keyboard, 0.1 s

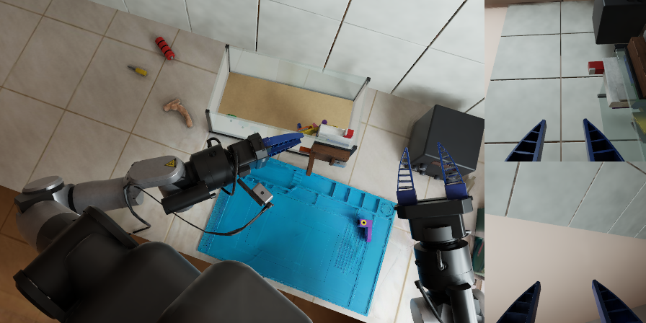R 318 691 211, -17 -24 95, -90 44 -5, 49. L 114 837 287, 94 -1 35, 0 100 1, 35. Camera 1055, 0 96 27, 100 0 0

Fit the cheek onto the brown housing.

R> x1 L> d2 s1 k1
